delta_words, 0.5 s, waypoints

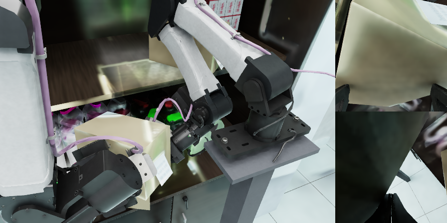R -30 533 470, -77 57 -29, 2 47 88, 0. L -94 430 367, 14 47 87, 46 75 -48, 85. Camera 830, 2 61 79, 100 -3 0

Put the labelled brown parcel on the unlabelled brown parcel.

R right 1 down 51 away 31 tipnear 1 cw 11 tipright 5 L right 4 down 39 away 71 tipnear 2 cw 8 tipright 6 close 1
